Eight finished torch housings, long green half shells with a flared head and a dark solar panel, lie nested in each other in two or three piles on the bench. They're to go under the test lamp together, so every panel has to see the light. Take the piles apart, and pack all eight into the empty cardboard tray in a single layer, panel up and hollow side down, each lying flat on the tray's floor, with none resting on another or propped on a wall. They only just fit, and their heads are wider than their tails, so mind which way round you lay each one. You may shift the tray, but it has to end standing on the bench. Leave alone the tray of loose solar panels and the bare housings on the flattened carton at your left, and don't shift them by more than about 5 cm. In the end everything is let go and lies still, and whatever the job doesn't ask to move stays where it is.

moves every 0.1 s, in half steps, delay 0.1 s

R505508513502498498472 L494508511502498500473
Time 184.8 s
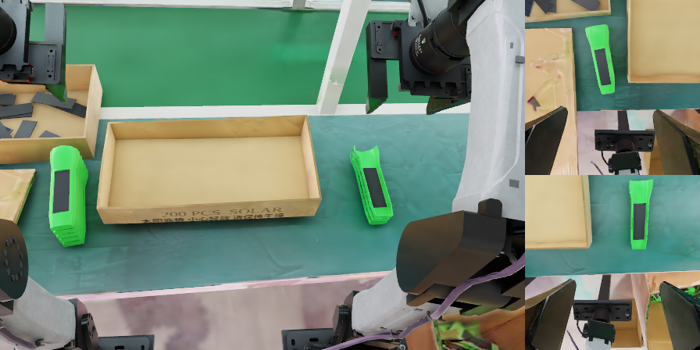C556 R561603354499589546600499505087 L432601348497588547600500506087

R513516527505496497473 L487516522504494501473
R527550548505494495484 L476546536502488502484
R540580563504492493500 L468570549502484502500
R552620568500492492500 L459606551498478502500
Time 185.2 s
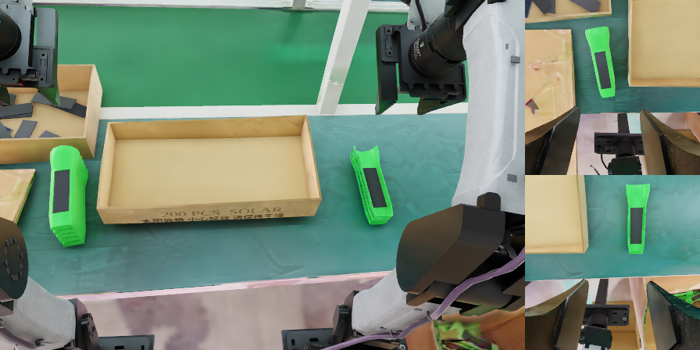C556 R563608357499589546600498505060 L432607350496589546600500507061

R557642571500490490500 L451626551498474502500
R554658554497490493500 L451642539498474502500
R549660540497490493500 L455644530498476502500
R536640524496492497500 L467624520500482502500
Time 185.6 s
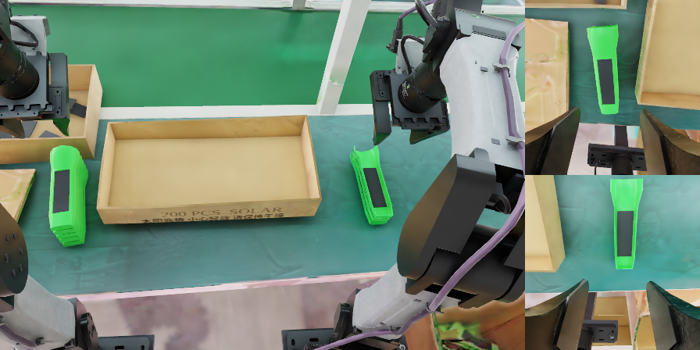C556 R571633362501593537600496507060 L427630353493593537599500517061

R524622513496494499500 L475604513502486502500
R513584509498496500500 L484570509502492502500
R504560501498496502500 L488548500500494502500
R502530502 L489522504502494502500
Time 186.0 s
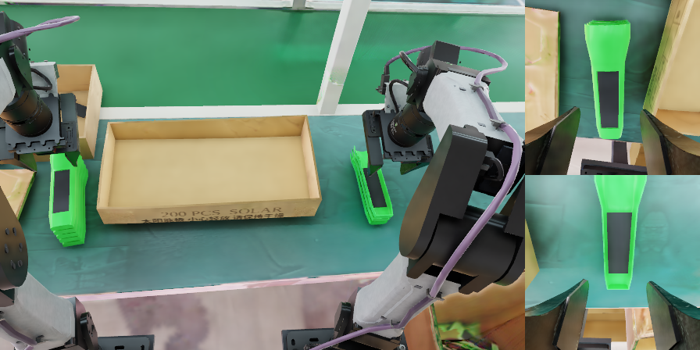C556 R574653361500595531600497509060 L426647352492594532598501521061

R502514502 L489512502
R500508502 L491506502
R498508498 L492504500
R499508496 L493504496
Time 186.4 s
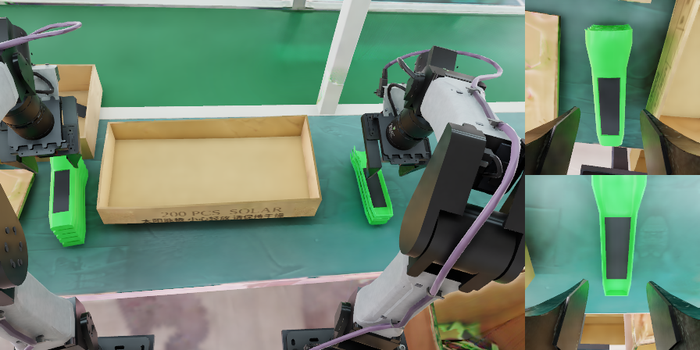C556 R574654362501595532599496509060 L425649353491594533598501522061

R497510495 L495504497
R497508495 L495504497
R496508497 L496504497
R496504499 L498504498
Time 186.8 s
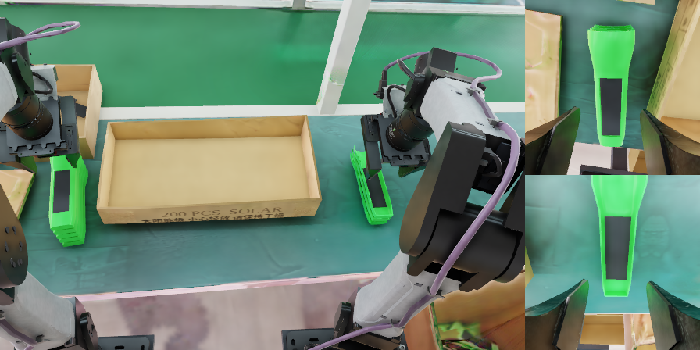C556 R574655362500595532599496510060 L425649353491594533597502523061

hold
hold
hold
hold
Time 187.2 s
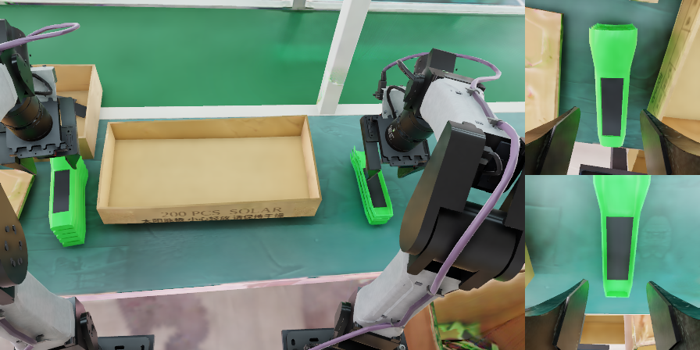C556 R574655362499595531599497510060 L424649353490594532597502524061

R501510504496502501500 L500510500498498498500
R504520509492504500500 L500518500496496497500
R504534513492504500500 L500532500
R505530515 L500534500
R507522518502502498500 L500532502502500498500
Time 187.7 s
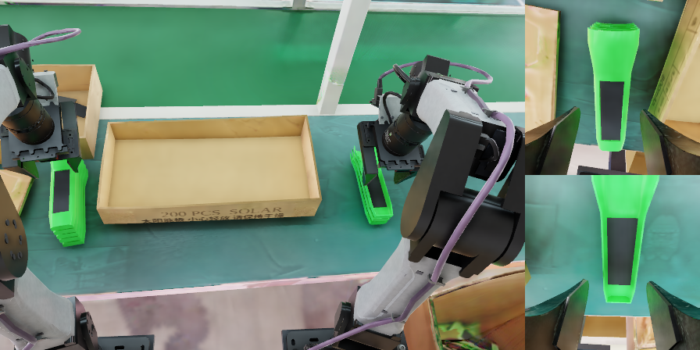C556 R574661361498597526599500511060 L425653352491595530597501525061

R505512513 L499518506
R503516507 L498514508
R502518502498502500500 L501512506
R500520500 L502516502
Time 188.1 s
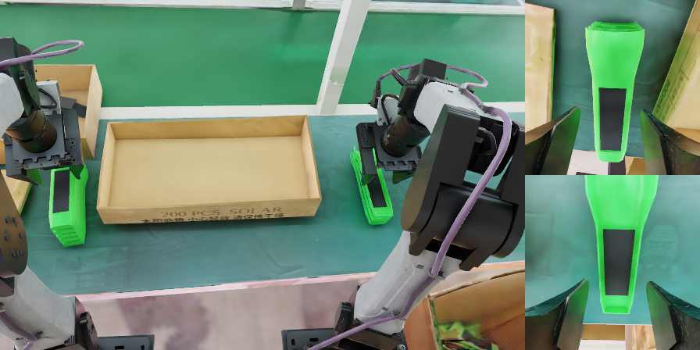C556 R575663363498596527599499511060 L424657352491595530597501526061

R500520500 L502516502
R500514500 L502510502
R500512500498502500500 L504510503500502498500
R500512500 L504512499
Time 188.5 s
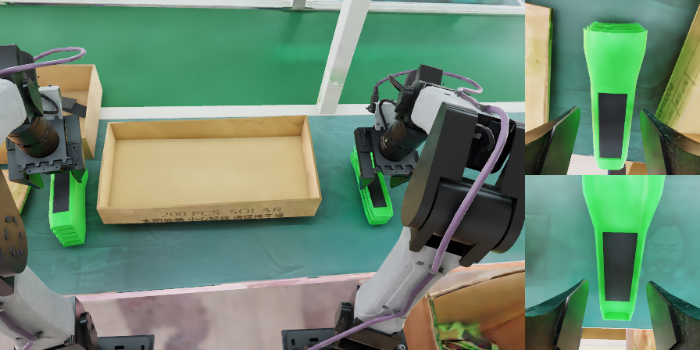C556 R574666363498597526599500511060 L424659352491595531597501526061

R500510498 L504510499
R500508498 L504506499
hold
hold
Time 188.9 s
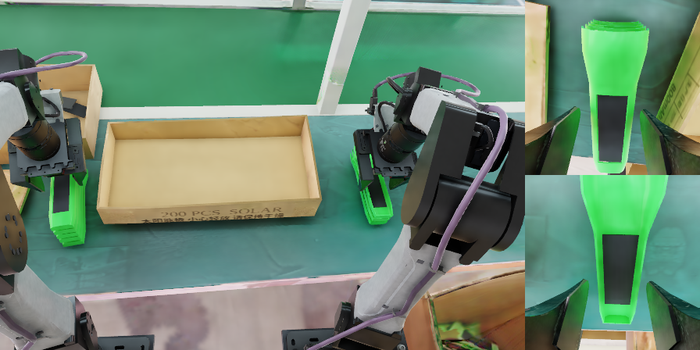C556 R574667363498597525599500511060 L424661351491595530597501526061

hold
hold
hold
L502500500498500500468
L502500500498500500468
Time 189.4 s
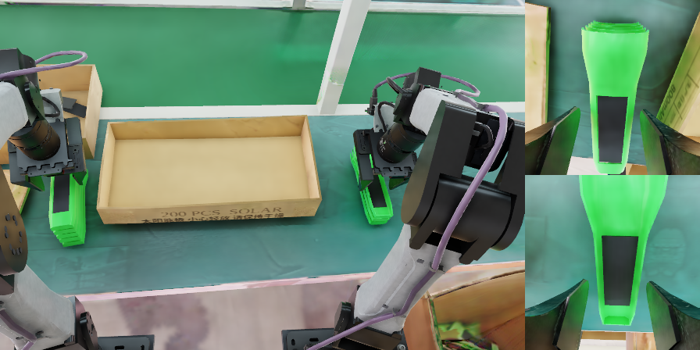C556 R574668363498597525599500511060 L424661351491595530597501526055

L502498500500500500481
L502496500500500500489
L502496500500500500489
L502496500500500500489
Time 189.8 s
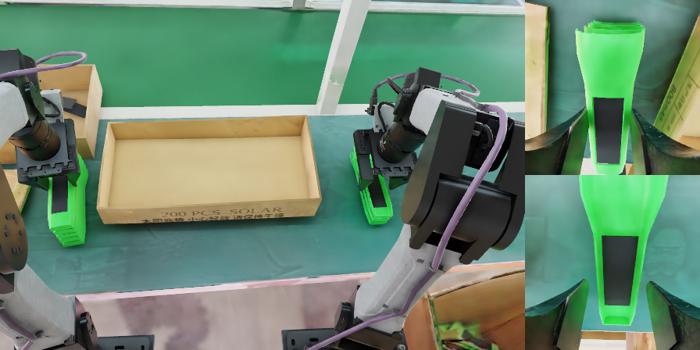C556 R574668363498597525599500510060 L424661351491595530597501526040

L502492498
L503488495496500499490
L504478491
L504466489495498497490
L519440498498498498490
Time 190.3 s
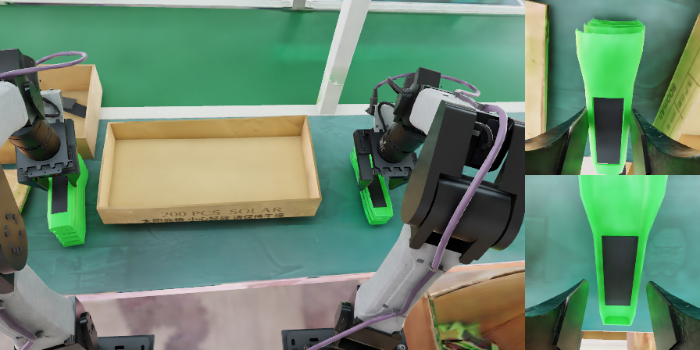C556 R574668363498597525600500510060 L425661351491595529597501526040

L534418505502496498490
L579418524509498496490
L621426537515502495490
L651440543516504493490
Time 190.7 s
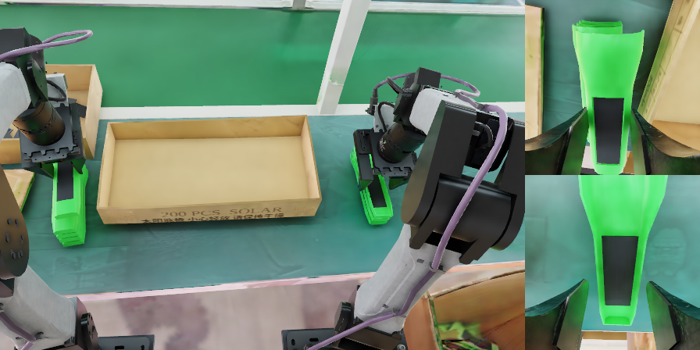C556 R574668363498597525600500510060 L432652354494595531597498525040

L652450545514502493490
L645452548514498493490
L645458550512496490490
L645470548508496489490
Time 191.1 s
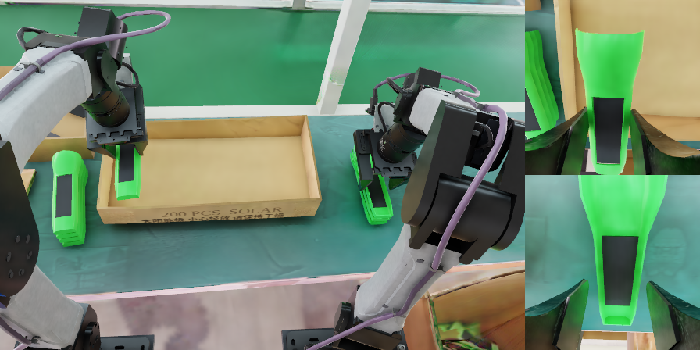C556 R574668363498597525600500510060 L458645361501593538598492516040

L646476544506496489490
L649478540506494489490
L650480536506494489490
L653486531506494489490
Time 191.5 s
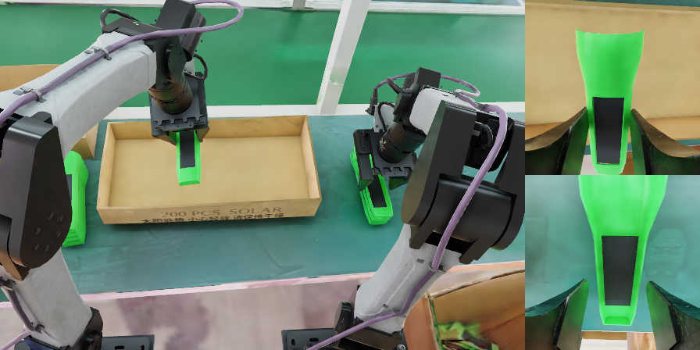C556 R574668363498597525600500510060 L484643368509591540598485511040

L654490527504494489490
L651498522504494491490
L649504520504494491490
L625514515502494492490
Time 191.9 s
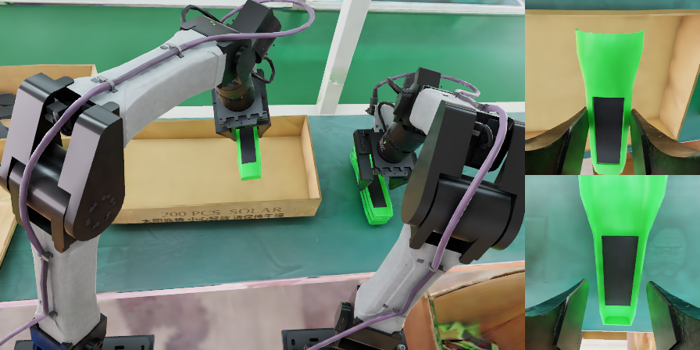C556 R574668363498597525600500510060 L511643372516590542597479508040

L606520511501496496490
L565520509
L539518508502496502490
L515506505
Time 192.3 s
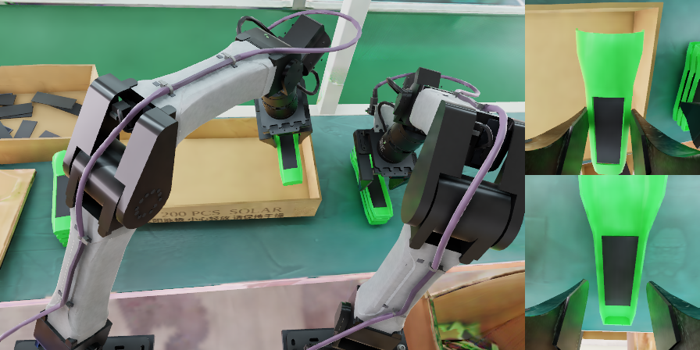C556 R574668363498597525600500510060 L527648373519590540597476507040

L509496508
L505492507
L505492507
L505492507
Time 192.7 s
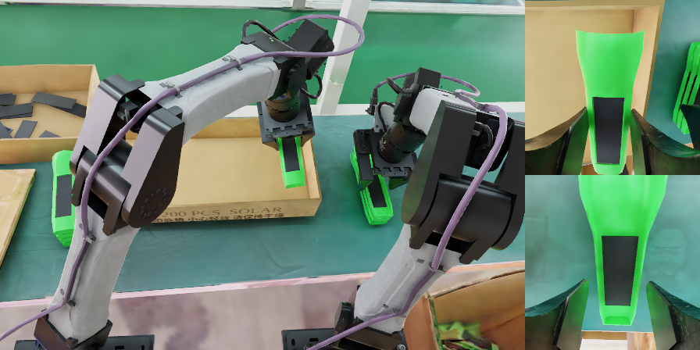C556 R574668363498597525600500510060 L528649373518590540597477508040

L505492507
L505494505
hold
hold
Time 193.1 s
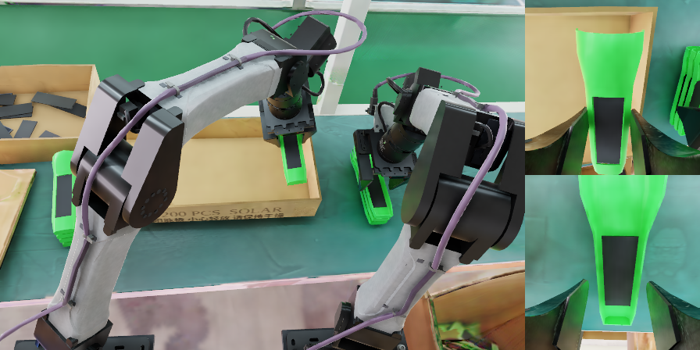C556 R574668363498597525600500510060 L528648374518589542597477508040

hold
hold
hold
hold
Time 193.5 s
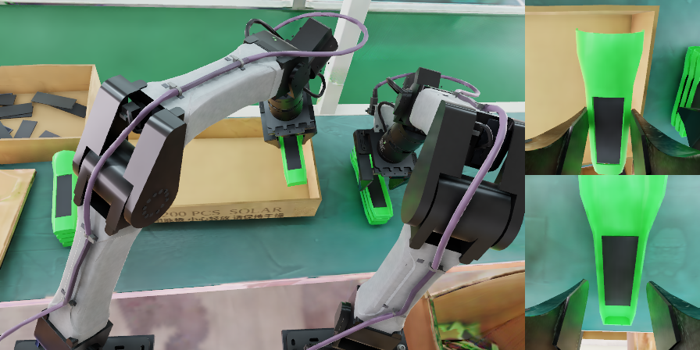C556 R574668363498597525600500510060 L528648374517589542597477509040

L506516499
L513532496498500502490
L515560495493500505490
L515578495490500508490
L510564500491500506490
L507552507
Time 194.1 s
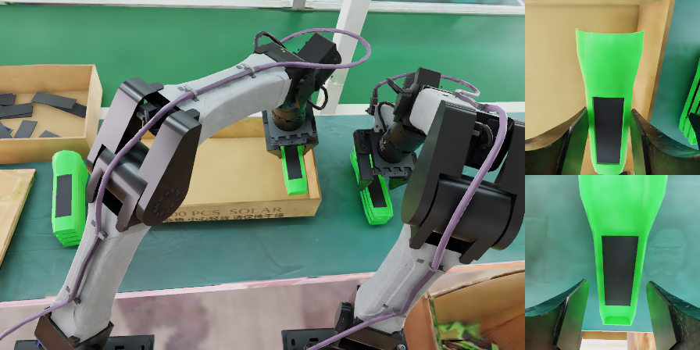C556 R574668363498597525600500510060 L530657372513592537598482510040

L505536515500500500490
L506530520500500498490
L505528517
L505526517500500500490
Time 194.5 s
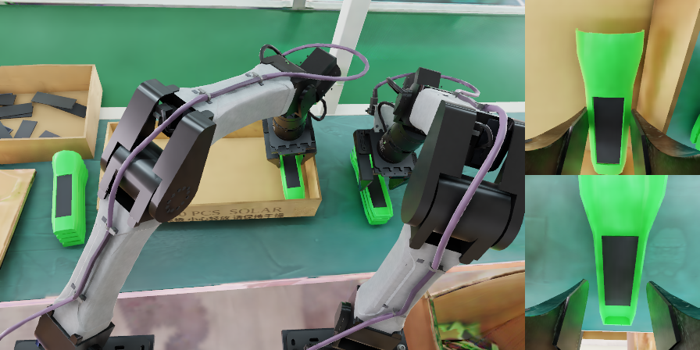C556 R574668363498597525600500510060 L530664372511593534598485510040

L507518516
L507516518
L503516515
L505516513502500498490
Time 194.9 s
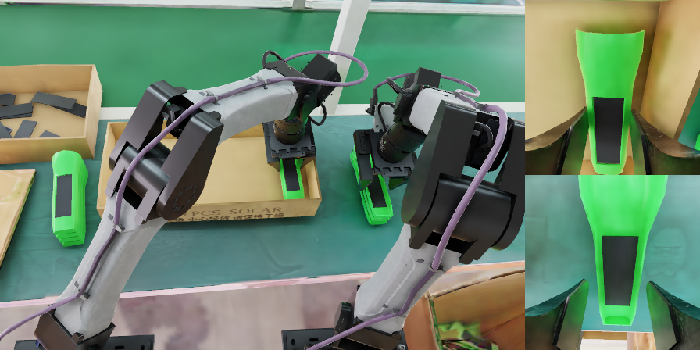C556 R574668363498597525600500510060 L531667373510594533599486510040

L508516512
L510516510
L510508512
L508506512
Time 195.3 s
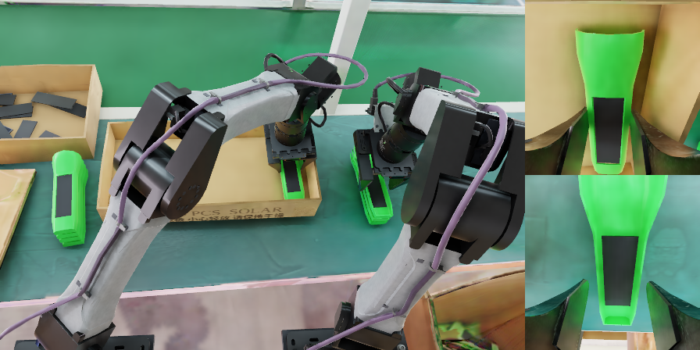C556 R574668363498597525600500510060 L531669374509594533599486510040

L504504509
L503504507
L503504507
L503504507
L503504507
L503504507
L503504507
L503504505
L503504507
L503504505
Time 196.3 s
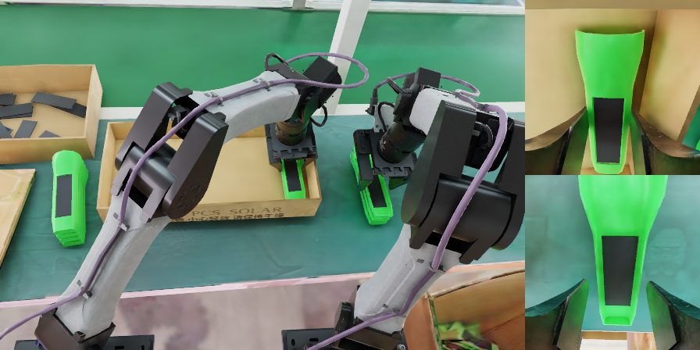C556 R574668363498597525600500510060 L532669374510594533598486511040

hold
hold
hold
hold
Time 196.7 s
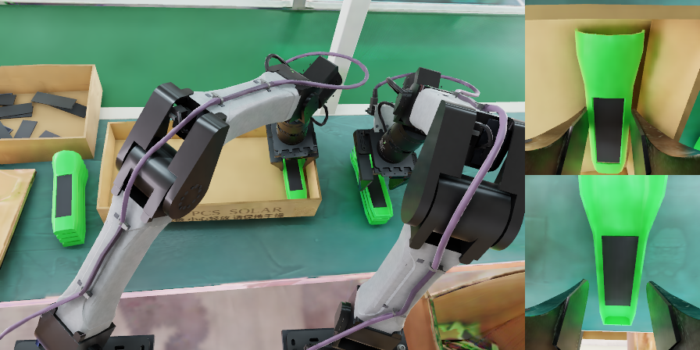C556 R574668363498597525600500510060 L533669375511593534598485510040

R500498500498500500467 L495502495498500502514
R500498500498500500468 L495502495498500502507
R500498500500500500481 L497502495
R502498502500500500488 L495502493
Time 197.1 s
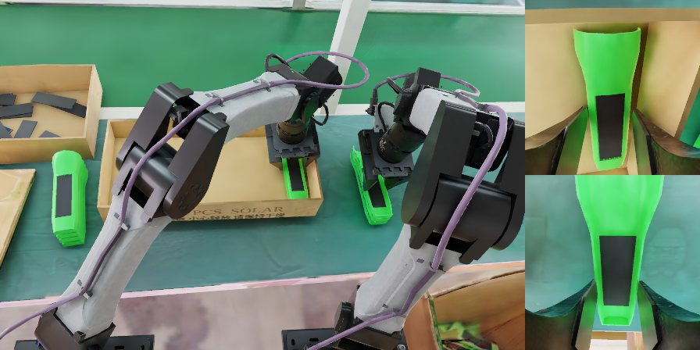C556 R574668363498597525600500510041 L533669375511593535598484510046

R500498502500500500488 L495502493
R500498502500500500488 L495502495
L495500495
L493498494
R500494500 L493490493498500500500
R499490496 L493482493
R497476495 L494470489
R495464495500500502490 L495458485498502498500
R482428509513496507490 L485428473493504493500
R470396527531492508490 L475398460486506487500
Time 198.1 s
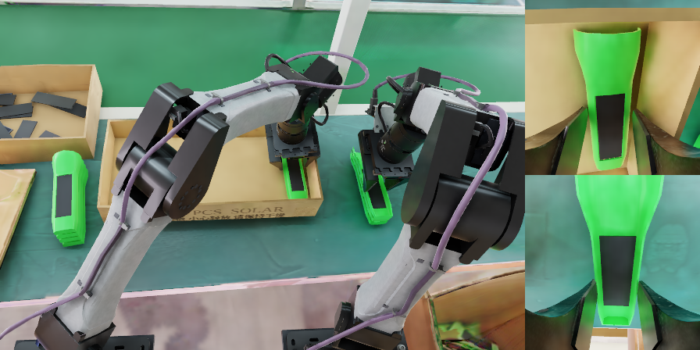C556 R574667362497597523600501510041 L533669375511593535598485510046

R427362557564478519490 L431380437460506474500
R384340579590464528490 L389374423436504463500
R350344586603448535490 L354376415418496449500
R338360586607438536490 L344388403408490439500
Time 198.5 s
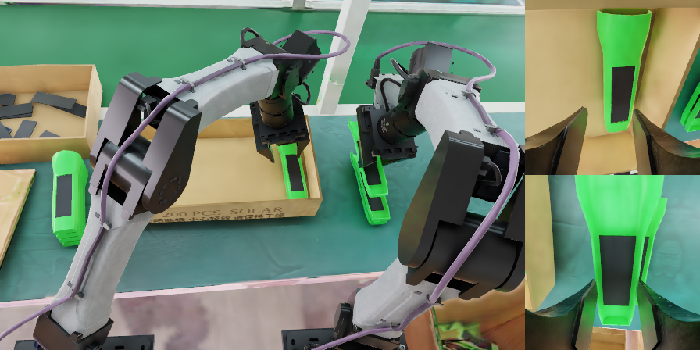C556 R565650368488588547598503520041 L523657374522595522596474514046

R338376577603432537490 L367392390409486427500
R338374574605428535490 L397384385413482415500
R338370555605422533490 L420370400427474406500
R335362538608418530490 L431356419439464400500
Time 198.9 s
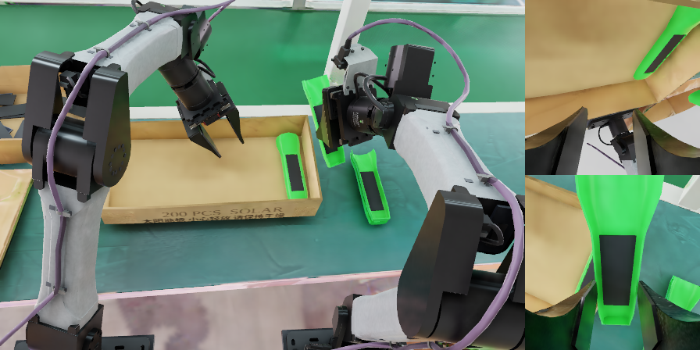C556 R542640376457559568586505550041 L497649369550586492580458542046

R336366512609414528490 L434354442451456400500
R341370490611412524490 L437354461459450402500
R350388464610414522490 L447372471468452414500
R358406447607414517490 L456386477472456425500
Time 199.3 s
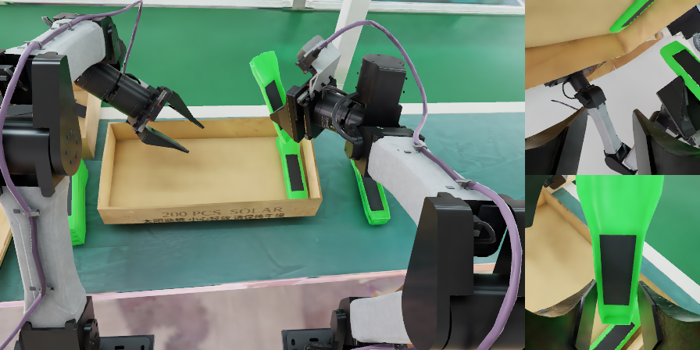C556 R519631378425524562561490578041 L481639365582557492546445570046

R373432430601420514490 L476404477479468445500
R386446418600424512490 L490416478484476460500
R406466420585438511490 L502424478487486471500
R421480427572448508490 L506428479490490478500
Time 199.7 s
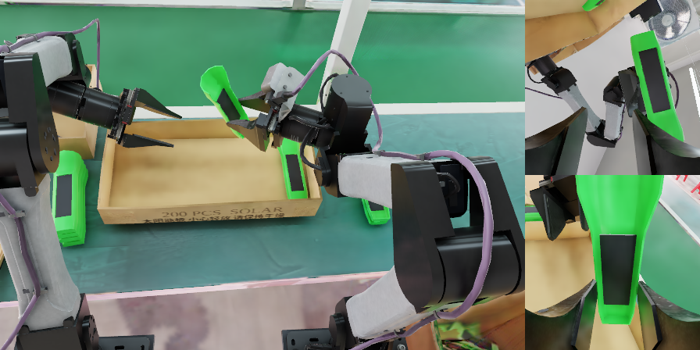C556 R499630370406501533531466589041 L475635364592540501523444580046

R442486445552466506490 L506432483492492480500
R457488461538478506490 L506434483491492482500
R477482475527488506490 L506436483491492482500
R489482484524492505490 L506436483491492484500
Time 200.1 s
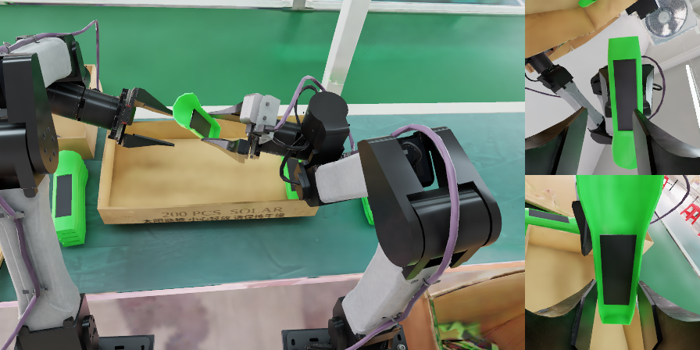C556 R489632364401495516516453587041 L476634364592538502521443580046

R496480487520494504490 L504442482489494485500
R497482485518496504490 L503460484486496487500
R497482485516496503490 L502478488486498491500
R498484487516496503490 L502490492489498494500
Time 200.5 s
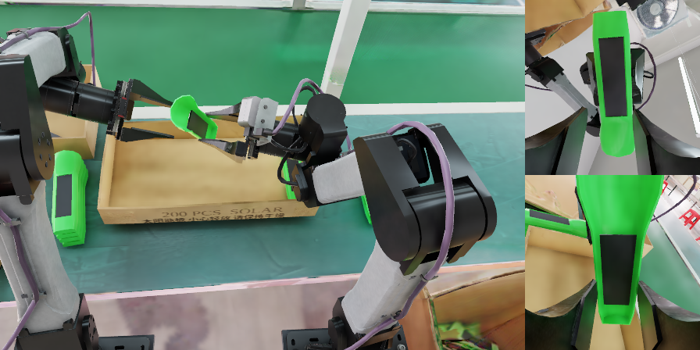C556 R489632364401494515516450585041 L476627363594533505516443580046

R498484487514496503490 L501498494495500497500
R498486491512498502490 L500502498
R497490493508498502490
R499492496 L500504500
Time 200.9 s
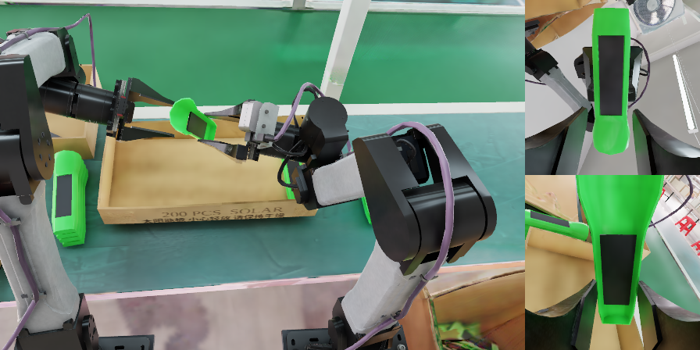C556 R488631363401492513515446583041 L476626362595531504514445582046

R500496498 L500506500
L500506500
L500506500
L500504502
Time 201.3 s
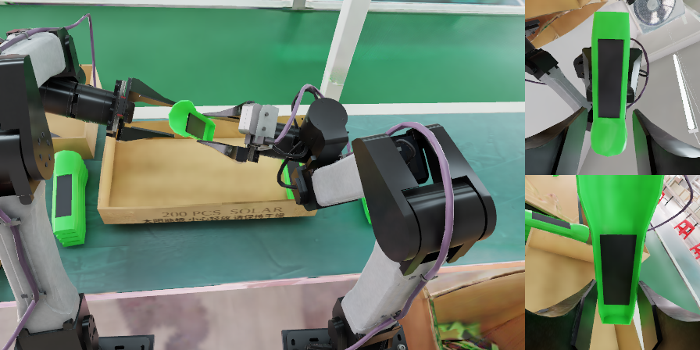C556 R488630362401491511514445582041 L476626362595531504514445582046

L500504502
L500504502
L500504502
L500504502
L500504502
L500504502
hold
L500504502
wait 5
L506498499500500502513
L513494496500498500513
L524492493500498500508
L533486488
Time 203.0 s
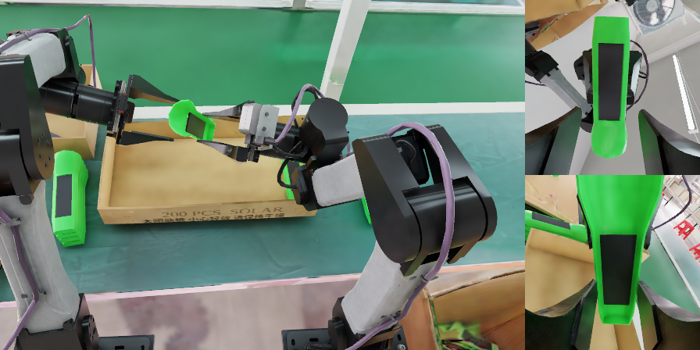C556 R488630362401491511514445582041 L476627362595531505514446583058

L537476489
L537470489506500499500
L530474492
L526476491
